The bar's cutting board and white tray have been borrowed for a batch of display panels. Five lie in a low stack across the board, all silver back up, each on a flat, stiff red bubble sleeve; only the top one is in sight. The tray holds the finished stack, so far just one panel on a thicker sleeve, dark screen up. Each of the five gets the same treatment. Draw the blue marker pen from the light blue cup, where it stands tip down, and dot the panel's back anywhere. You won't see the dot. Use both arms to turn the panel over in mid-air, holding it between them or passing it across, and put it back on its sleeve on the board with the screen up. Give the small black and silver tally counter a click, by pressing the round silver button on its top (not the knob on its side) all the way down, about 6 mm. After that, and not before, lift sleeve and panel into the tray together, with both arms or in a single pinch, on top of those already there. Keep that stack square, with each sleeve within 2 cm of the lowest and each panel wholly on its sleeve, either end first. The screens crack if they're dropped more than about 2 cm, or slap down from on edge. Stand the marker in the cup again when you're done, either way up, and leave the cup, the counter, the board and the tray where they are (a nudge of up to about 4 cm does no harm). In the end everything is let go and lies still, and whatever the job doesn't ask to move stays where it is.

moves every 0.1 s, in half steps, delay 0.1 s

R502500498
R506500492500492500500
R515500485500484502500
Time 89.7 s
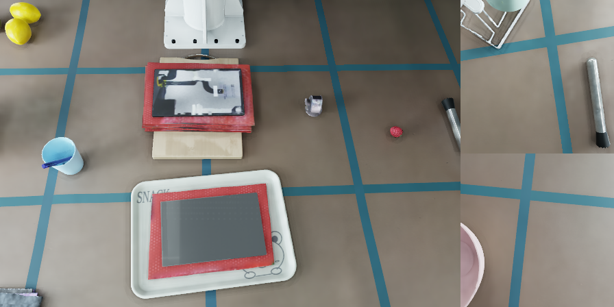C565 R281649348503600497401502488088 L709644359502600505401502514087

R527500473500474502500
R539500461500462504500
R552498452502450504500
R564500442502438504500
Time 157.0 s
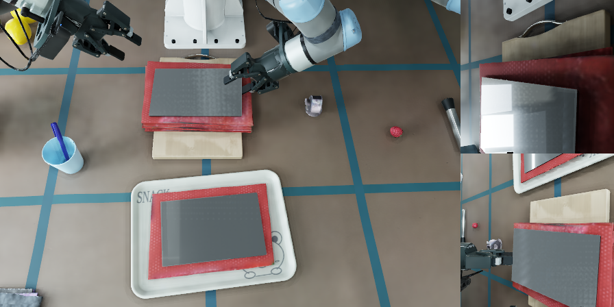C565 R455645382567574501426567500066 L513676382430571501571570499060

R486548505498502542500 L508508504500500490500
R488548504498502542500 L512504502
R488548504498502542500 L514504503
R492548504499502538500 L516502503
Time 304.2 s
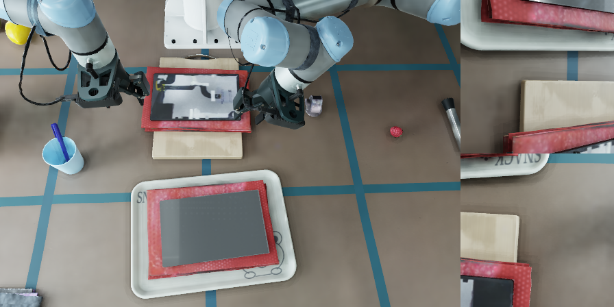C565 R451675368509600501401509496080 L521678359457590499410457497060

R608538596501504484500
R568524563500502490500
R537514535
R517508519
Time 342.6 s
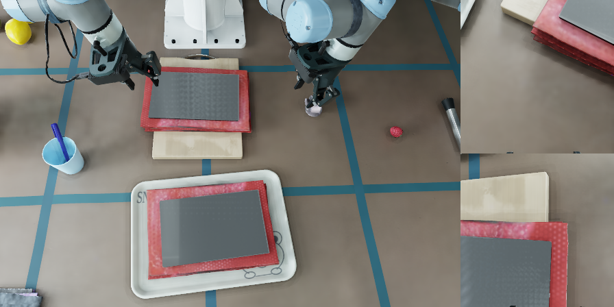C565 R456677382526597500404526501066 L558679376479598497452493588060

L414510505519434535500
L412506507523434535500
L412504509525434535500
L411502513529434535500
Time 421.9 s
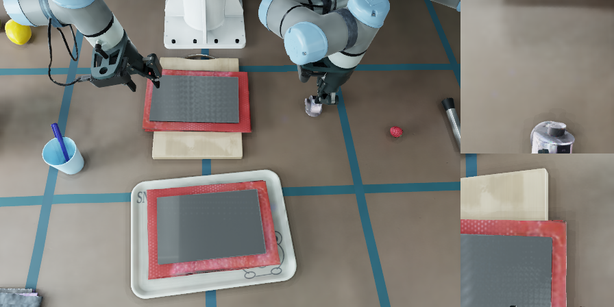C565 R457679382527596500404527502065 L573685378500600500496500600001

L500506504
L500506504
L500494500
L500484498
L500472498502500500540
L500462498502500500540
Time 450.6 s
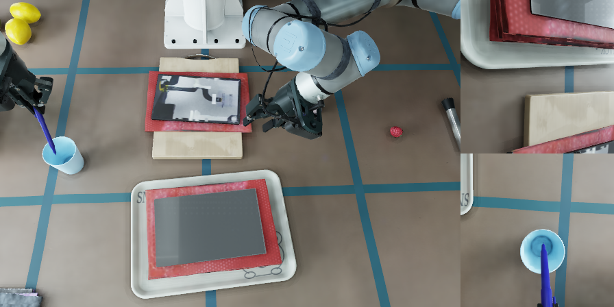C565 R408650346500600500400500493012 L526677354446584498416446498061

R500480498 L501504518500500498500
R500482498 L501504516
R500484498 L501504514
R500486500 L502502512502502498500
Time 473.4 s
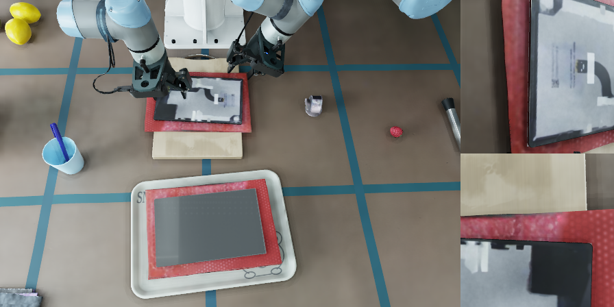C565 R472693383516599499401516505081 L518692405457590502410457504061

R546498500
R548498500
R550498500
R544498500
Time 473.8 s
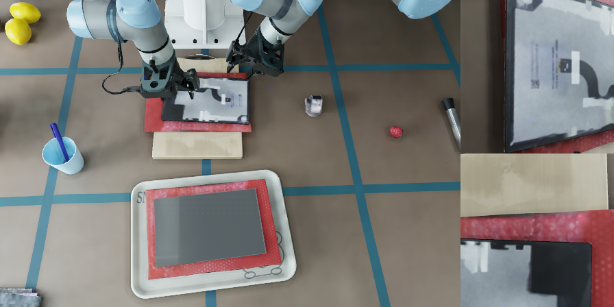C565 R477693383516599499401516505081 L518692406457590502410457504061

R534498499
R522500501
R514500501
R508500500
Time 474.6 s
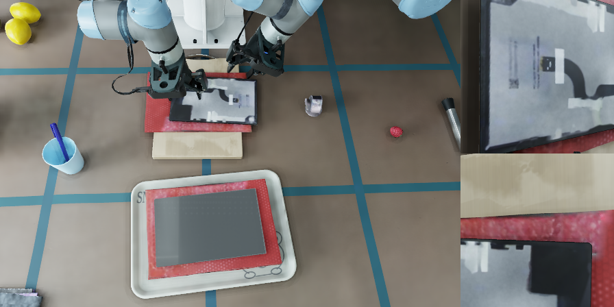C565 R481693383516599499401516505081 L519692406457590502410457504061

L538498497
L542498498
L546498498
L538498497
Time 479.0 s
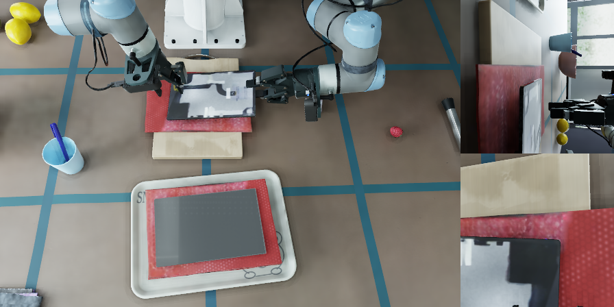C565 R470686383527596499404527504060 L524677382404528505472404501032

R458484500498500488500 L508492498500498500468
R460480500500502488500 L508492496500498500480
R462478499500502488500 L508494498500500500480
R472482499500502490500 L506496496500500500493
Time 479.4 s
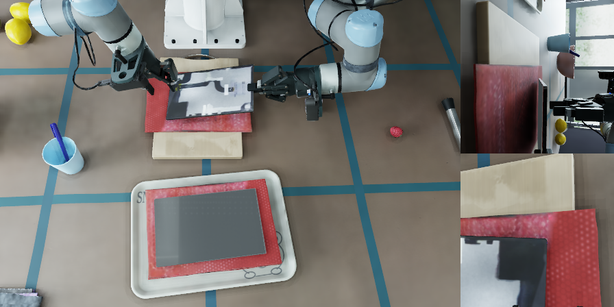C565 R466685384532595499405532504061 L524676382404528504472404501006

R476478497498500490500 L504492498500500500495
R480476497498500488500 L504490498500500500495
R484476497498500488500 L502490498500500500495
R486476497498500488500 L504490498
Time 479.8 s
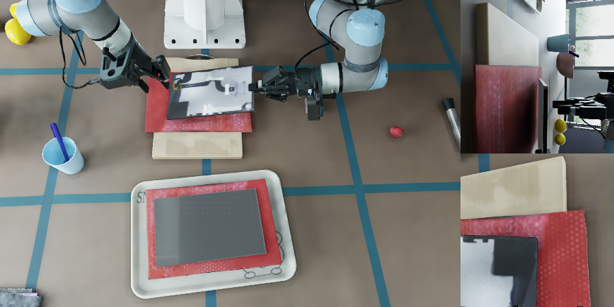C565 R463682384536593499407536504061 L525675382404527504473404501006

R488476498500500488500 L502490498
R490476498500500488500 L502490498
R492478498500502490500 L502490498
R494478498500502490500 L502492498
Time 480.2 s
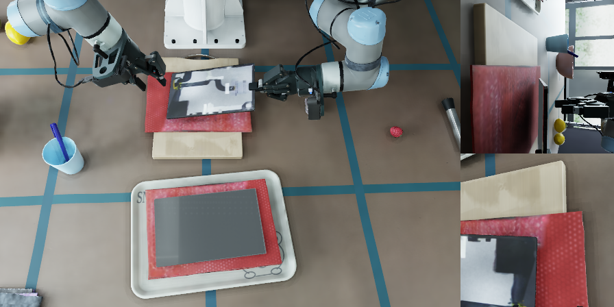C565 R461679384541591499409541504061 L525674382404527504473404501006

R494480498498502492500 L502494498
R496482498498500492500 L502496500
R496484498498500494500
R496484498
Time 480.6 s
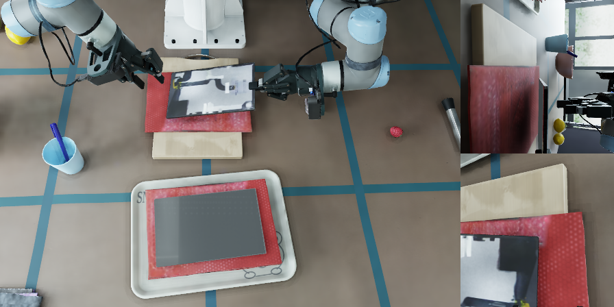C565 R461677384544590498410544504061 L525674382404527504473404501006

R496486498500500494500
R496488498
R498490498
R498490498
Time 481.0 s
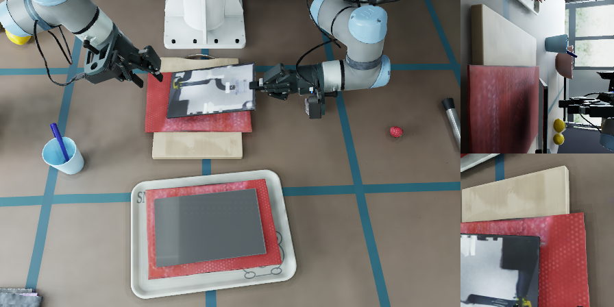C565 R460675384546589498411546504061 L525674382404528504472404501006

R498490498500502496500
R498490498
R498490498
R498492498500500496500
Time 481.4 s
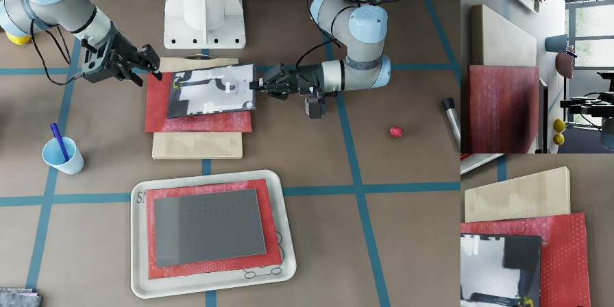C565 R460674384547588498412547504061 L525674382404528504472404501006

R498492498
R496492498498500496500
R496492498
R496490498498500496500
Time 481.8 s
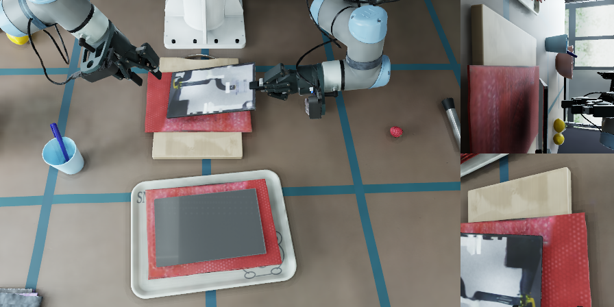C565 R460673384549587498413549504061 L525674382404528504472404501006

R498490496
R498492496
R498496496
R498498498
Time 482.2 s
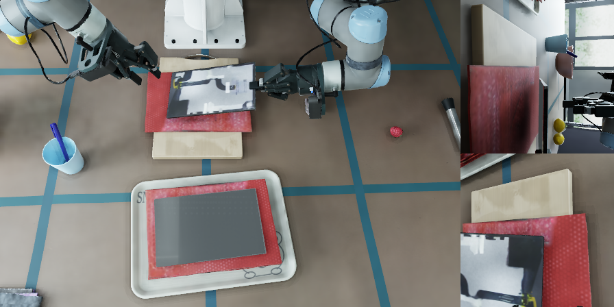C565 R460673384550587498413550503061 L525674382404528504472404501006

R500498498
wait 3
R500488500500500494500 L500490500500500504495
R500478500500500488500 L498480500500500510495
R500466500501500482500 L498470500499500514495
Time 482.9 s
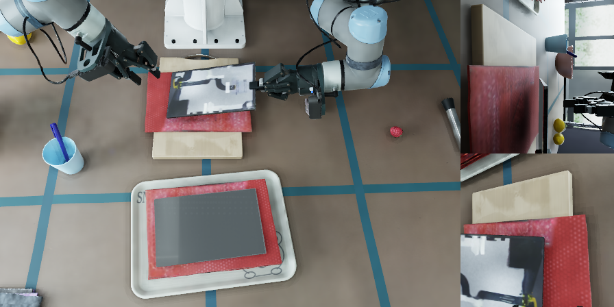C565 R460672384551586498414551503061 L525673382404527505473404501006

R500460500499500478500 L498464500499500516495
R500456500499500476500 L496458500501500518495
R498456500499500476500 L496456500501500518495
R498456500499500476500 L498456498501500520495
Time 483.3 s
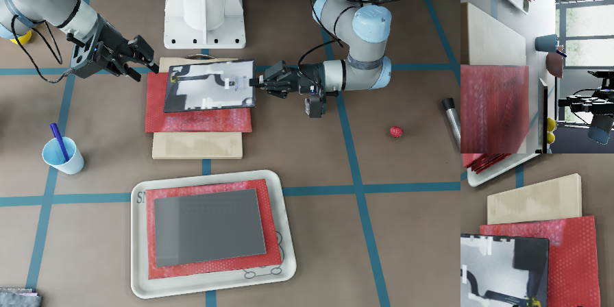C565 R460666384559581497419559503061 L524669382402520505480402501006

R498456500499500476500 L498456498501500520495
R498456500499500476500 L498456498501498520495
R498454500499500476500 L498456498501498520495
R498454502499500476500 L498456498501498518495
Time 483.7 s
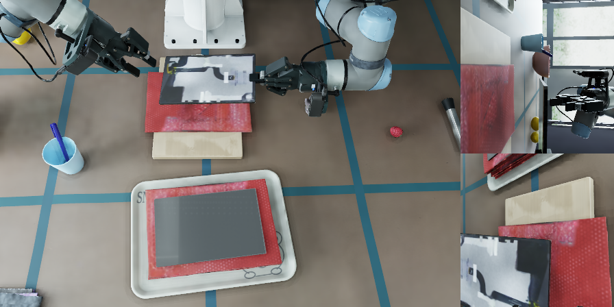C565 R460661383567574497426567503061 L524664382401512505488401500006

R498454502499500476500 L498456500501500518495
R498456502499500476500 L496456500501500518495
R498456500499500476500 L496456500501500520495
R498456500501500476500 L496456500499500520495
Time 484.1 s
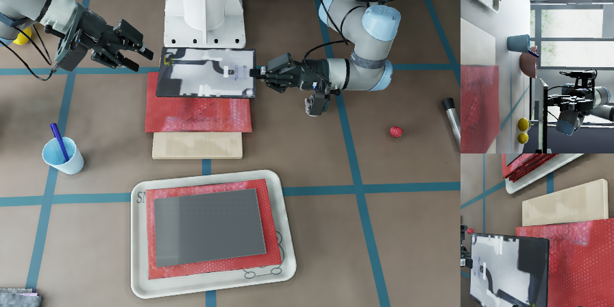C565 R460655384574567497433574503061 L524659381400504505496400500006

R498454500501500476500 L498456500499500520495
R498454500499500476500 L498458502501500520495
R498454500499500476500 L498458500501500518495
R496454500499500476500 L498458500501500518495
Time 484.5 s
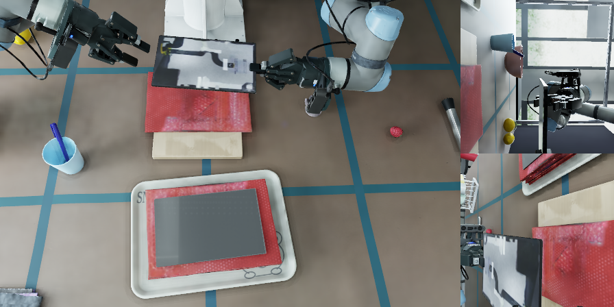C565 R460649384581559497441581503061 L523654382400496505504400500006

R496454500499500476500 L498458500501500518495
R496456500499500476500 L498458500501500520495
R498456500499500476500 L498460500501500520495
R498456500499500476500 L500460500501500520495
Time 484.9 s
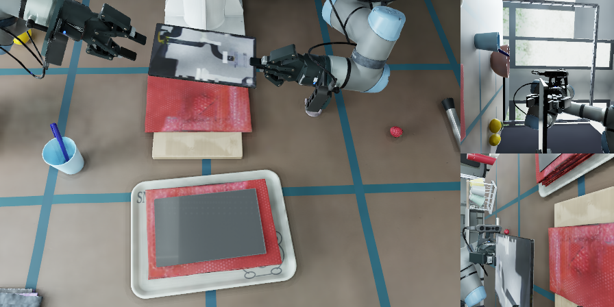C565 R460643384586551496449586502061 L522648381401488505512401500006

R498454500499500476500 L500460502501500518495
R498454500499500476500 L500460502501500518495
R498454500499500476500 L498460500501500518495
R498454500499500474500 L500470500501498514495
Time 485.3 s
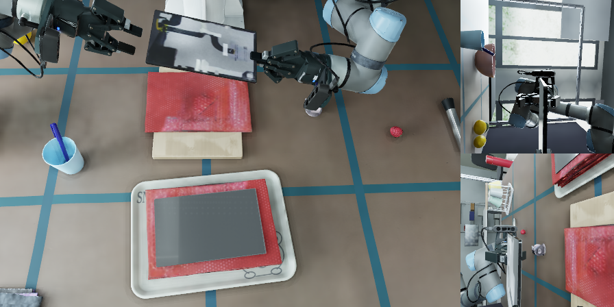C565 R460638384591542496458591502061 L522643382402480505520402499006

R498454500499500474500 L500480500502498510495
R502454500499500472500 L500488500502498506495
R506454500499500472500 L502494500
R506466500499500478500
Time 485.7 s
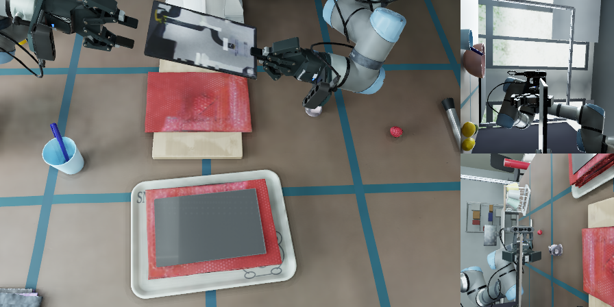C565 R460632384595531496469595501061 L522641382403476504524403499005

R514474499499500484500
R522484501500500490500
R524492501500500494500
R526498501
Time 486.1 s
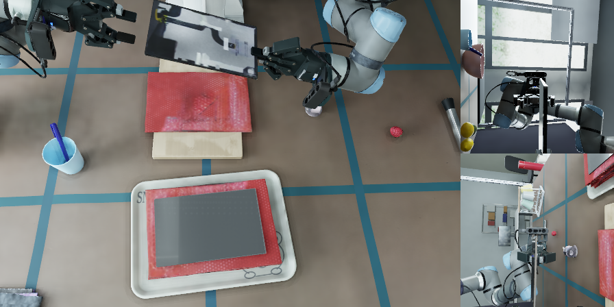C565 R461628383597525496475597501061 L522641382403476504524403499005

R526502501
R528506501
R522508501
R522508501
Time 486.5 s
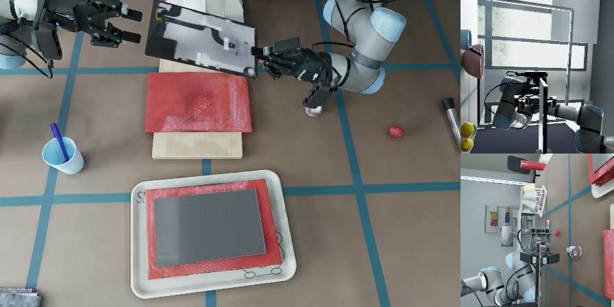C565 R464628383597524496476597501061 L522641382403476504524403499005

R520508501
R520508501
R520508501
R518508501
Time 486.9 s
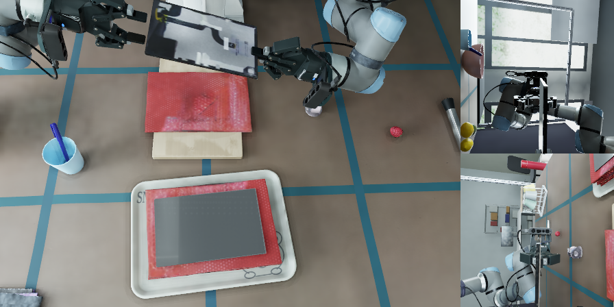C565 R467629383597524496476597501061 L522641382403476504524403499005

R514508503
R514508503
R512508502
R512508502
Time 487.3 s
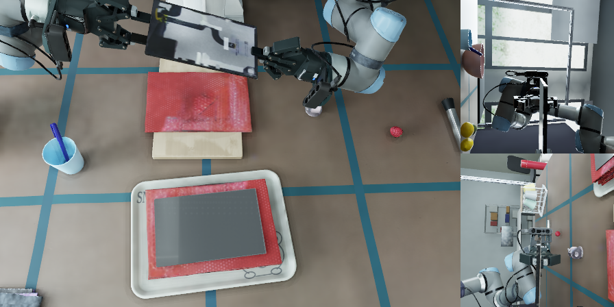C565 R468629383597524496476597501061 L522641382403476504524403499005

R512506502
R512506502
R510506502
R508506502
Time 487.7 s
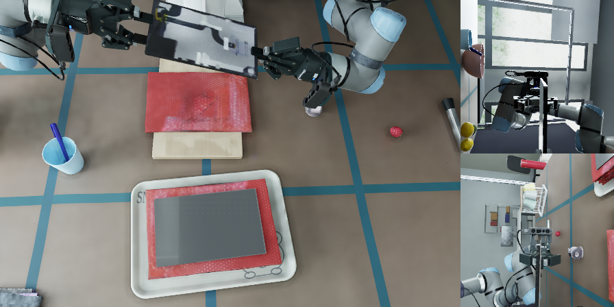C565 R469629383597524496476597501061 L522641382403476504524403499005

R506504502500500500460
R504502502500500500460
R504498502500500500460
R502496500
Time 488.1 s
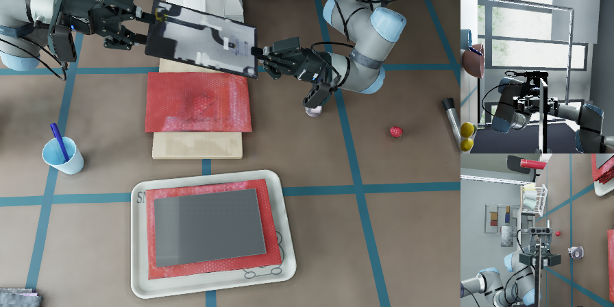C565 R470630383597524495476597501048 L522641382403476504524403499005

R500496500500500500460
R500492500500500500467
R500492500500500500480
R500490500500500500480
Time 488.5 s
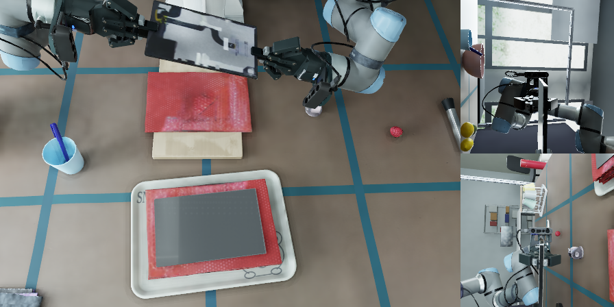C565 R470629383597524495476597501012 L522641382403476504524403499006

R498490500500500500488
R498492500500500500493
R498492500500500500493
R498494498500500500493
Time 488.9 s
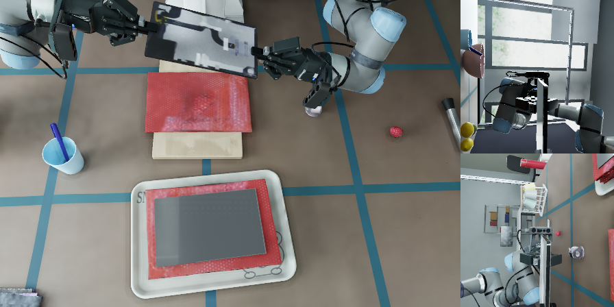C565 R471629383597524496476597501007 L522641382403476504524403499006

R498494498
R496496498
R498496498462490501493 L500502500460492500495
R498498500422480503493 L500502500422482503495
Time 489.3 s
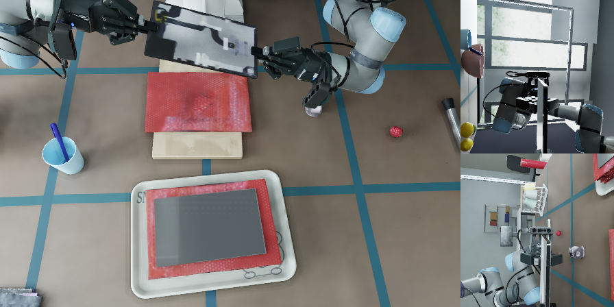C565 R471628383597524496476597500007 L522641382403476504524403500006

R498500500386470506493 L500502500386472504495
R498500500362464507493 L500502500362466505495
R498502500350462506493 L502502500350462506495
R500502500344460506493 L502504500344460506495
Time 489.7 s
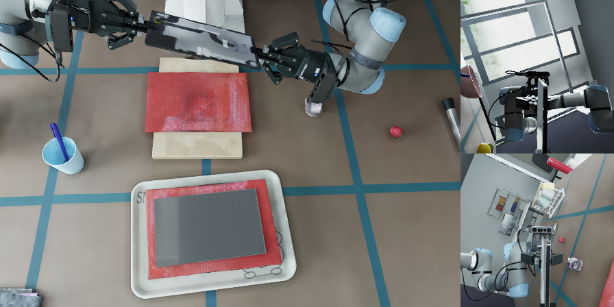C565 R470628383597524496477585453007 L522640382403476504523415548006

R500502500342460506493 L502504500342460506495
R500502500340460506493 L502504500342460506495
R500502500340460506493 L502506500340460506495
R500502500338460506493 L502506500340460506495
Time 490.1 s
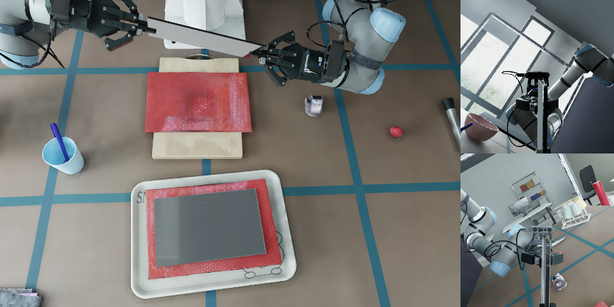C565 R470628383597524496487536408007 L522640382403476504513465593006

R500502500338460506493 L502506500340460506495
R500502500338460506493 L502506500340458506495
R500502498338460506493 L502504500340458506495
R500500498340460506493 L502504500340458506495
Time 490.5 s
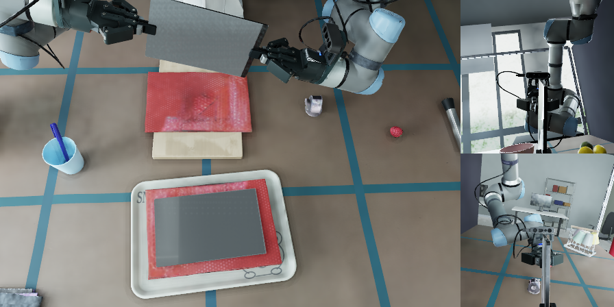C565 R470628383597524496504469405007 L522640382403476504496531595006

R500502498340460506493 L502506500340460506495
R500502500340460508493 L502506502340460506495
R500502500338460508493 L502506502340460506495
R500500500338460506493 L502506500340460506495
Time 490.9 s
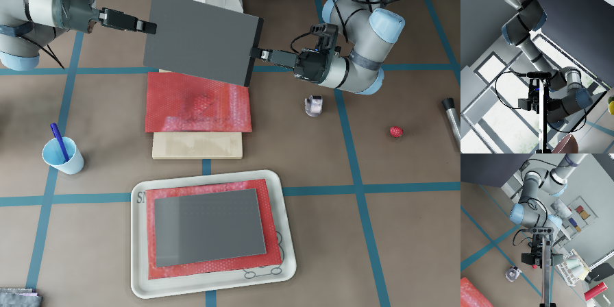C565 R470628383597524496519418446007 L522641382403476504481583553005

R500500500378470505493 L502504500380470503495
R500500500416478503493 L502504500418478503495
R500500500452488502493 L502504500454488500495
R500500500476494501493 L502504500478494499495
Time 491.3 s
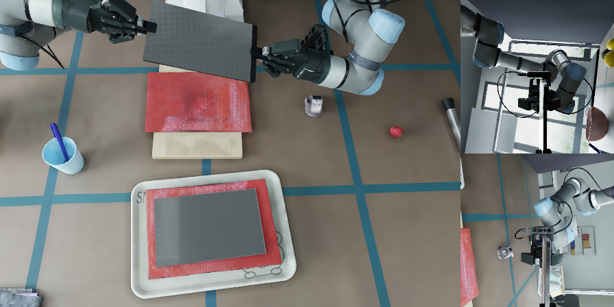C565 R470628383597525496524403494007 L522641382403476504476597506005

R500500500488498500493 L502504500490496500495
L502504500
L502504500
L502504500
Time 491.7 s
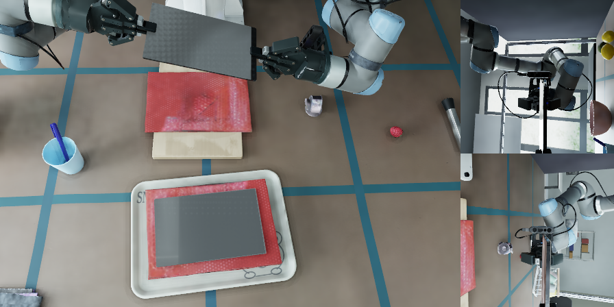C565 R470628383597525495525403499007 L522641382403475504475597501005

L502504500
L502504500
L502504500
L502506500
L502504500
R502502504500498500533 L502506500
R502502504500498500533 L502506500
